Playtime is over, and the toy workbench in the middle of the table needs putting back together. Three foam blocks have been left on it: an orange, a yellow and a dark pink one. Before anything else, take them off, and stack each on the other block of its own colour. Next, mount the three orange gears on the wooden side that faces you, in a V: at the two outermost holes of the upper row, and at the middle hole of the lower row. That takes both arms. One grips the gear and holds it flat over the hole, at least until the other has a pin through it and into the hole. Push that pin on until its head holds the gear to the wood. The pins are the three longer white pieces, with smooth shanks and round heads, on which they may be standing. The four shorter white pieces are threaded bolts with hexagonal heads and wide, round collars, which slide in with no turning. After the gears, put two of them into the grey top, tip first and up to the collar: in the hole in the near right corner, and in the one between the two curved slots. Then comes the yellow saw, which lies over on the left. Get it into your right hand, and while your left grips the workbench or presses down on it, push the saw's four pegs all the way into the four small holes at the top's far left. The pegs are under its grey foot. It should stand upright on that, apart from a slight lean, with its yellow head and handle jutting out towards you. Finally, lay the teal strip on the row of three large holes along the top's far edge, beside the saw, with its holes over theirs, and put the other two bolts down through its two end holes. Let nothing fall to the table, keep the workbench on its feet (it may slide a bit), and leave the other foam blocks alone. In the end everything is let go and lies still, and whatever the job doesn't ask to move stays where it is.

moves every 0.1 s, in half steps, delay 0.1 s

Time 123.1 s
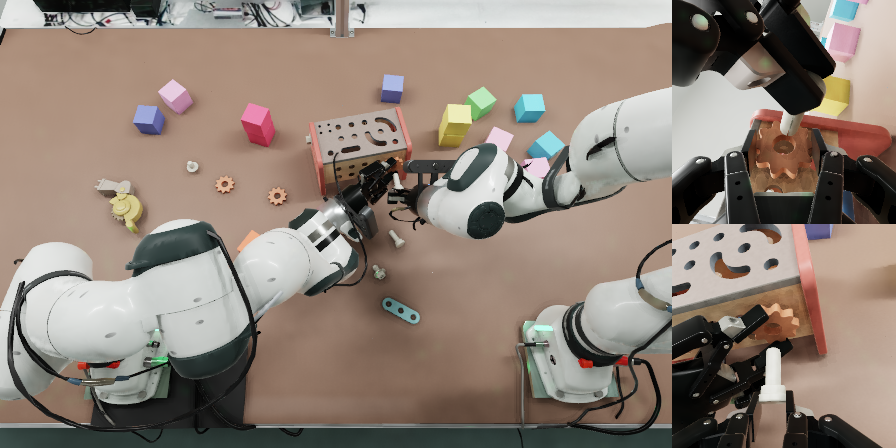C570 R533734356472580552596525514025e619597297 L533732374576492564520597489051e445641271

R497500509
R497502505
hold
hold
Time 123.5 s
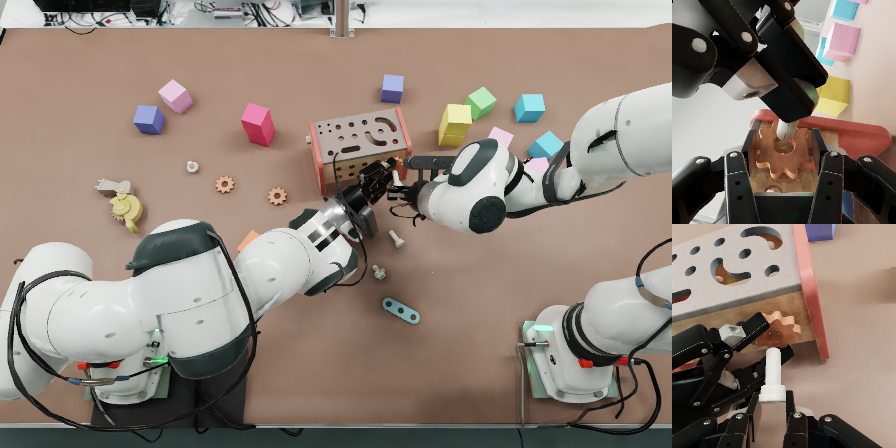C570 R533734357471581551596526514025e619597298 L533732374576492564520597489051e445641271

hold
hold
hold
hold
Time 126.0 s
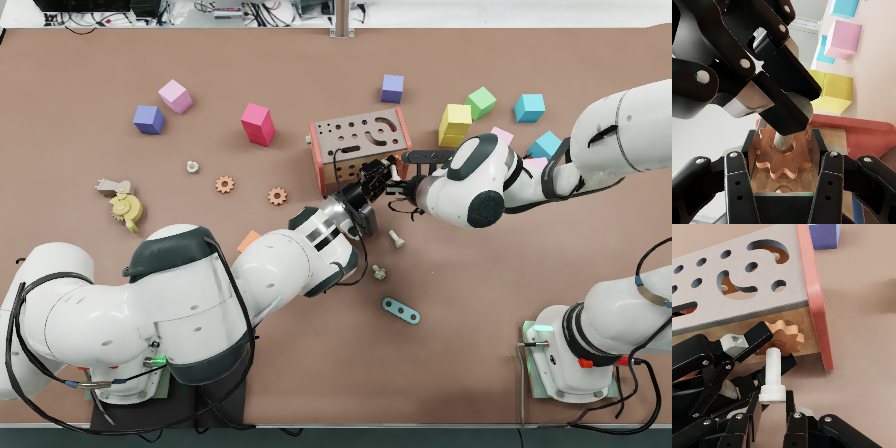C570 R532732360470580553595526515025e619597299 L533730375576493565518598490051e445640269

R502512508 L499512511
R502514506 L501516510
R504514505 L499516511
R504514505 L501514510
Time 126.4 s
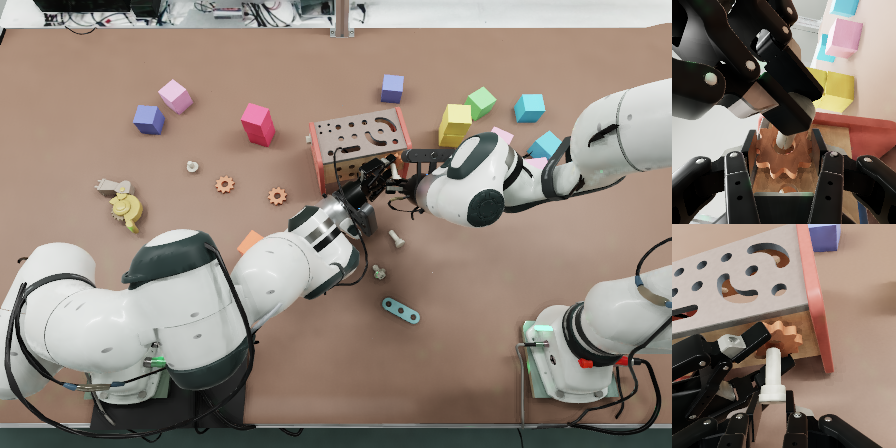C570 R532732361470579553595526515025e619597299 L532730375576493565517598490051e445641267

R501512504 L504512507
R499510503 L508510506
R498506501 L509506503
L508504504
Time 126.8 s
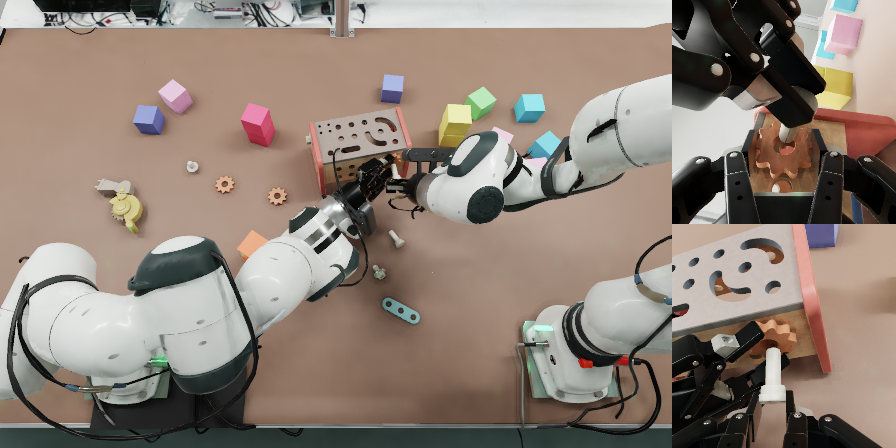C570 R532734362470581551595526514025e620598301 L532732376575493565518598489051e446643266

L503500503
R499496498
R499494498 L497498503
R501494497 L496498501
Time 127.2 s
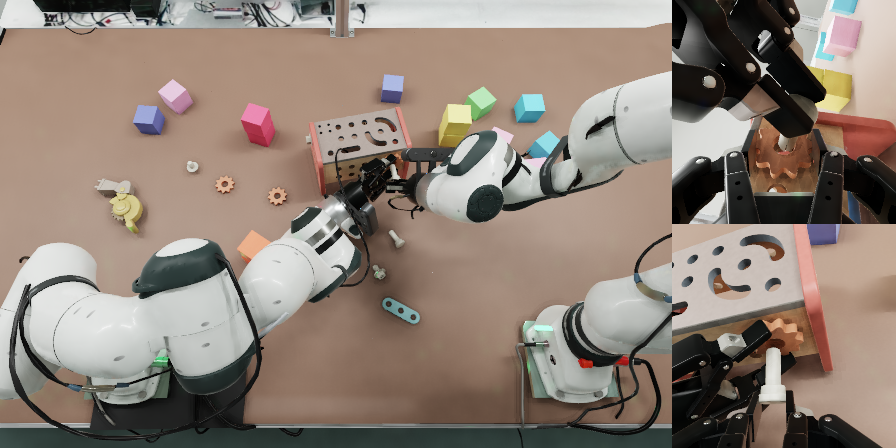C570 R532735362470581551595526515025e620599302 L533732376575493565518598489051e447645266

R502494499 L496498501
R502494499
R502494499
R502494499
R503494501
R503494501
R503494501
R503496501
R502496499
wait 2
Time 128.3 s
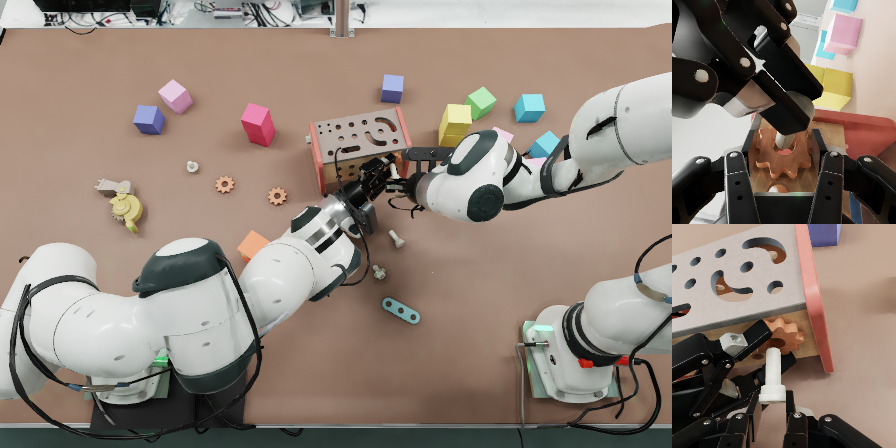C570 R532734362470580551595526515025e620598302 L533732376575493566518598489051e446644266

R503502497
R503504495
R503504495
R503502497
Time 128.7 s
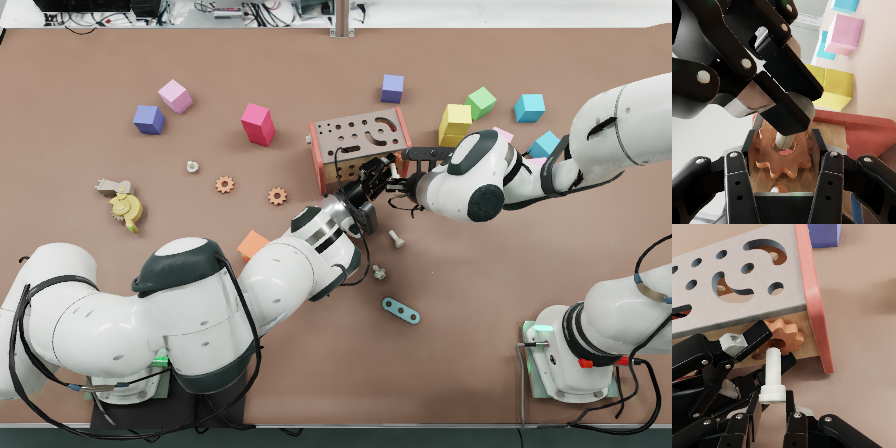C570 R532734362470580551595526515025e620598301 L532731376575493566519598489051e446644266

R501502497
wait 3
R499498503
R499498504
R498498507
R499498509
R497498511
R498498513
R497498516
R495500518
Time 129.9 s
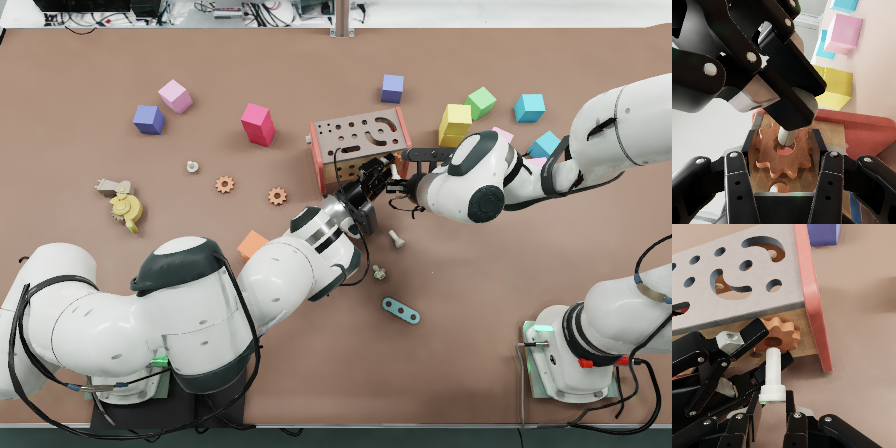C570 R532734362470580551595526515025e620598301 L532732376575493566519598489051e446644266

R495500518
R497502518
R497504518
R497506516
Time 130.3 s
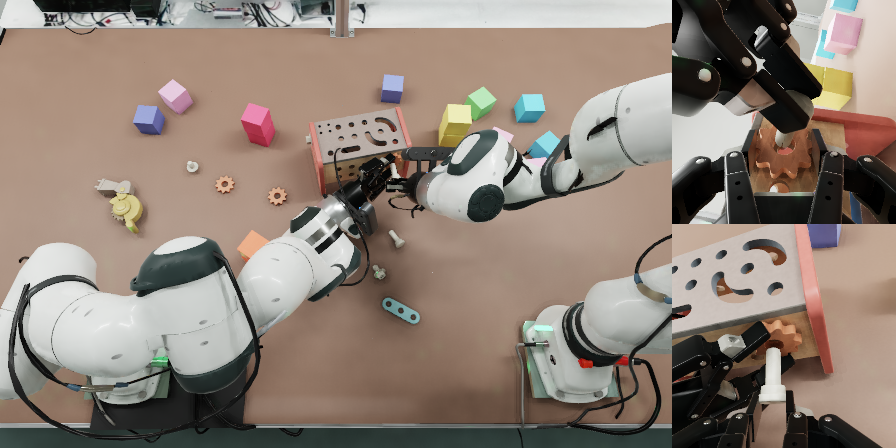C570 R532734363470580552595526515025e620598301 L532732376575493566518598489051e446644266

R497508516
R497508516
R497508516
R495508516
R495508516
R494508515
R493510511
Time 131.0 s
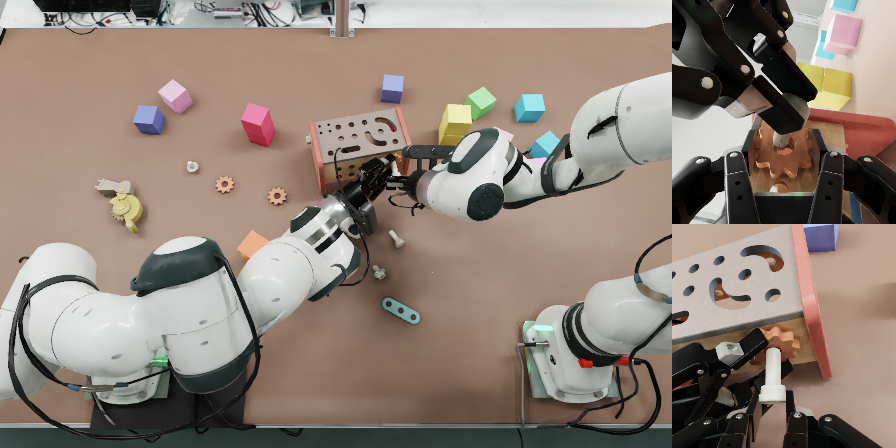C570 R532733364470580552595526515025e620599302 L532731376575493566518598489051e446644266

R495510510
R494508508 L503500497
R496504506 L503500497
R496502499
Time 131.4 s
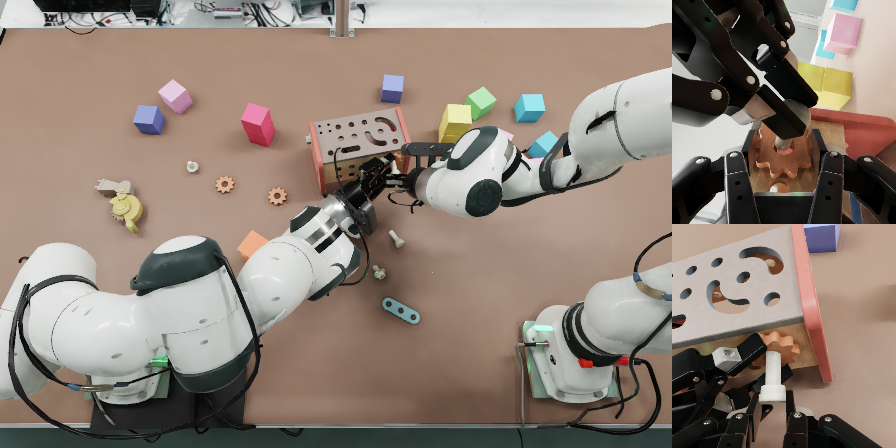C570 R532734366470580552595526515025e620599304 L532732376575493566518598489051e446644266

R496500495
R496500493
R498500492
R498500492
R498500492
R498500492
R498500492
R498500494
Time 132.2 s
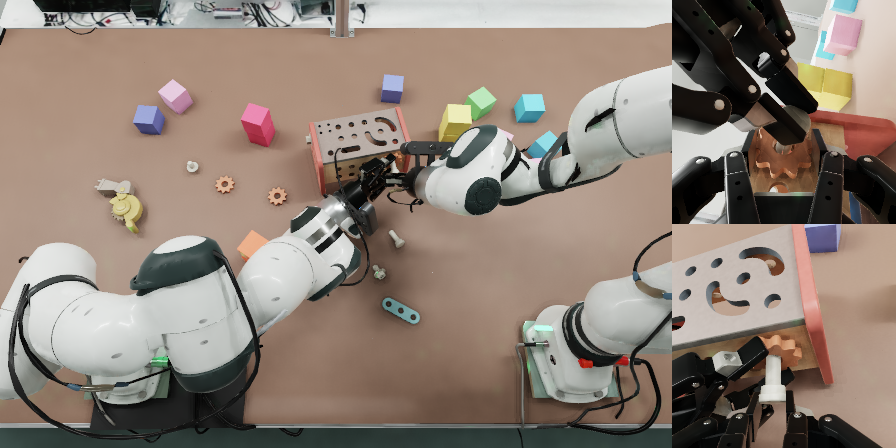C570 R532734366470580552595526515025e621600305 L532732376575493566518598489051e446644266

R501500496
hold
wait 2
R502500499
R503500501
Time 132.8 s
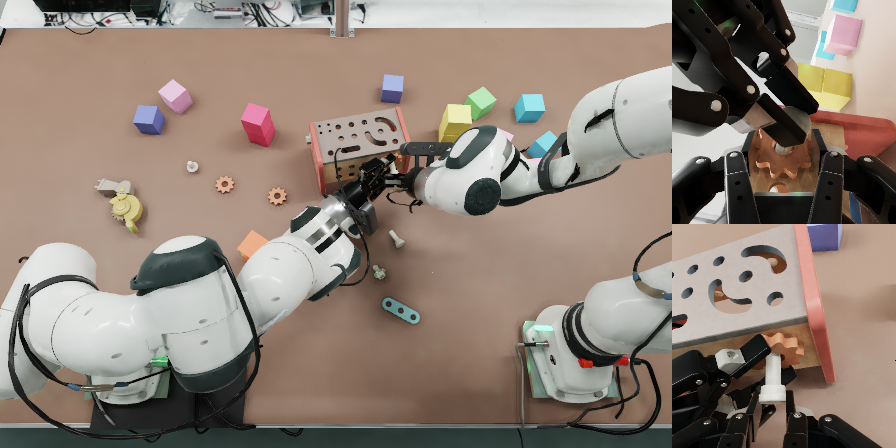C570 R531734365470580551595526515025e620600305 L532732376575493566518598489051e446644266

R501500504
R501500504 Le505514484
R502500506 Le504516480
R501500508
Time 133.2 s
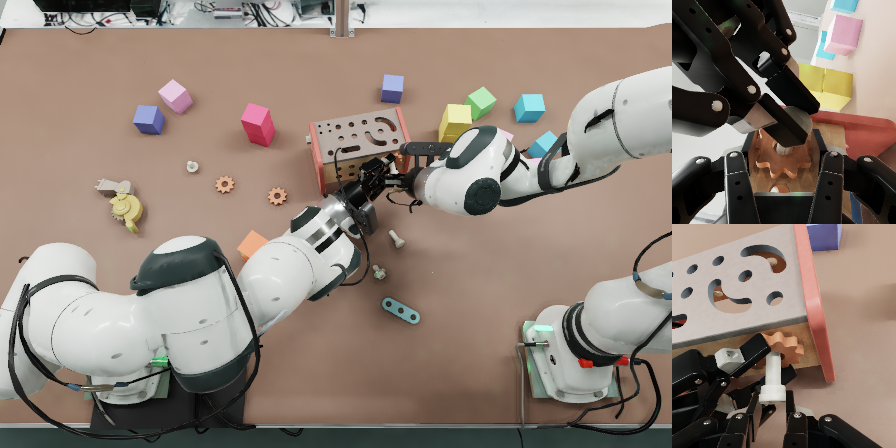C570 R531734365470580551595526515025e620600305 L533731376575493566518598489051e446644266

R501500508
R501502510
R501502510
R501502510 L498504501e505522477
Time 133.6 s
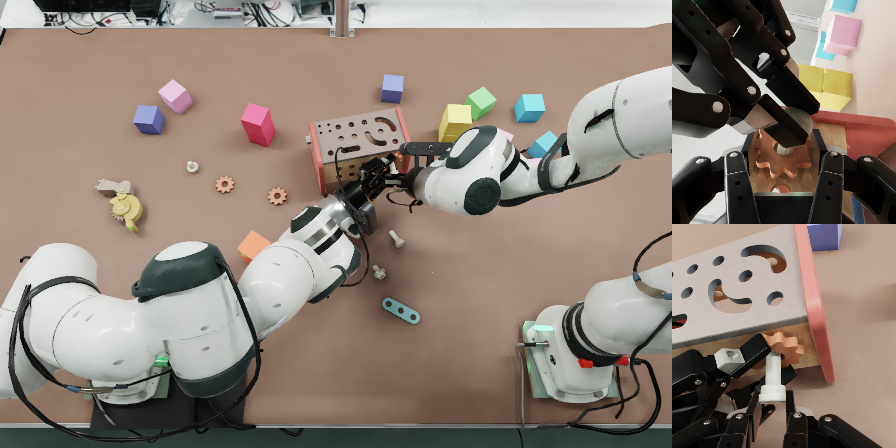C570 R531734365470580551595526515025e620600305 L533731376576493565518598490051e447645264

R501502510 L498504501e505522477
R501502510 L500506500
R499502511 L500508500
R499502511 L501508502
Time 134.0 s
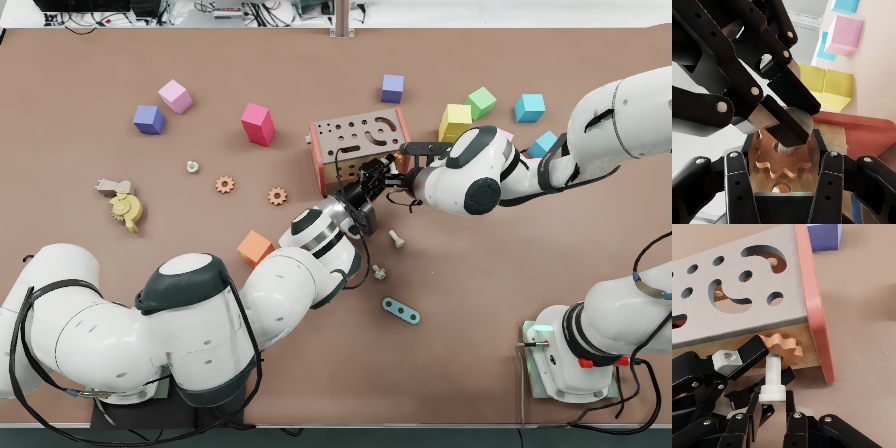C570 R531734366470580551595526515025e620600305 L532731375575493565519598489051e447647261

R499504509 L497508505
R498504507 L496506508
R499504503 L496506508e504514492
R499504503 L496506506e503516491
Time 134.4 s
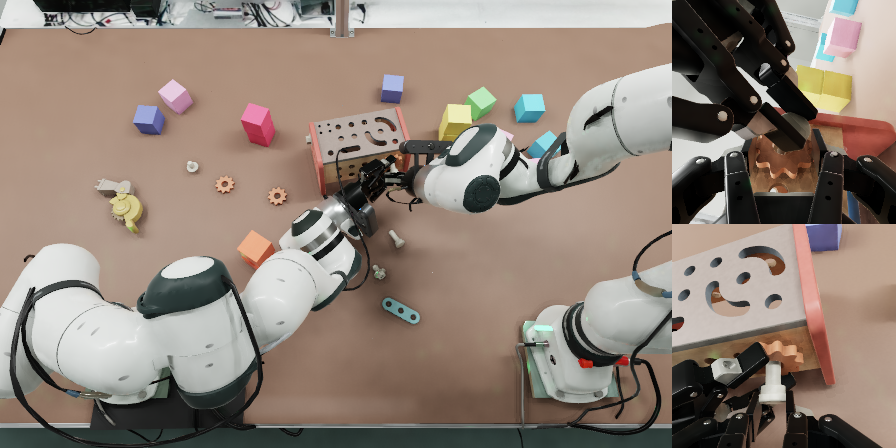C570 R531735367470581551595526515025e621600306 L532732375575493565519598489051e447648260

L499506504
L500506500
R500502500 L502504499
R498502501
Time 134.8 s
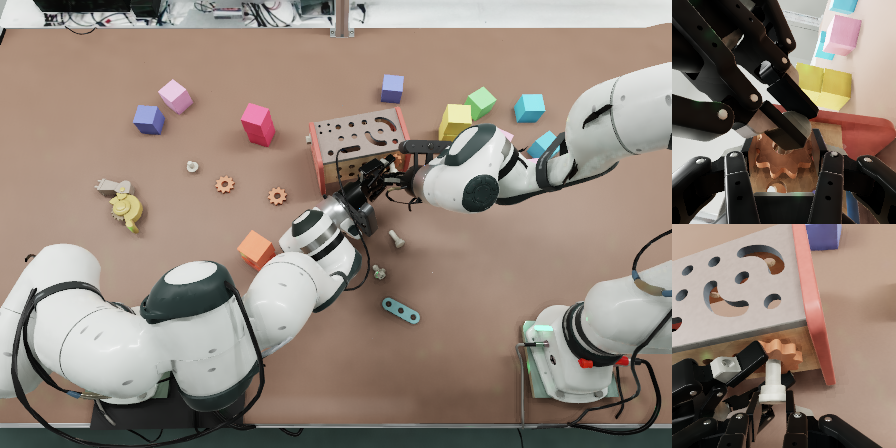C570 R531735367470581551595526514025e621601307 L532732376575493565519598489051e448650259

hold
R498504501 Le501510489
R498504501 Le502512487
R497506499
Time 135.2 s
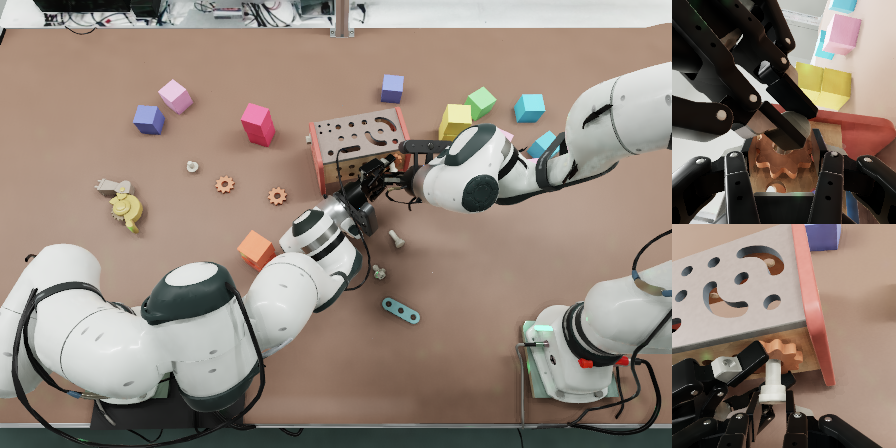C570 R531735367470581551595526514025e621601307 L532732376575493566519598489051e448650259

R497504499
R498504501
R496504501
R496504501 L497500503
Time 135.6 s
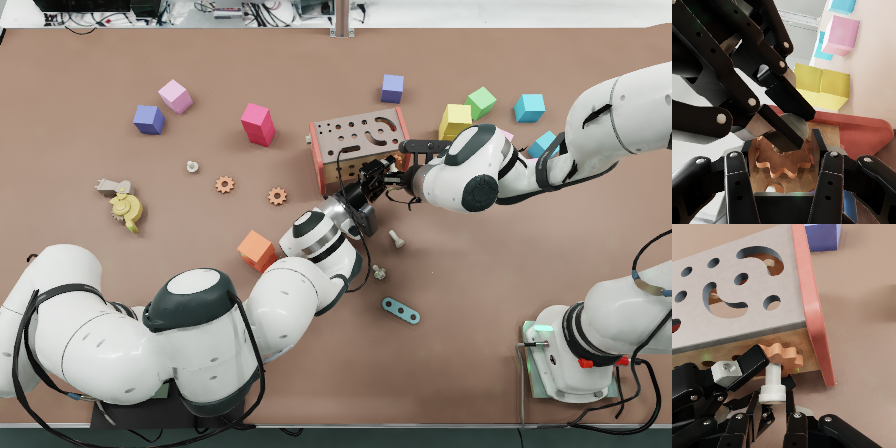C570 R531735367470581551595526514025e621601307 L532733375575493565518598489051e448651257

R498504501
R498504501 Le501506496
Le501506496
hold
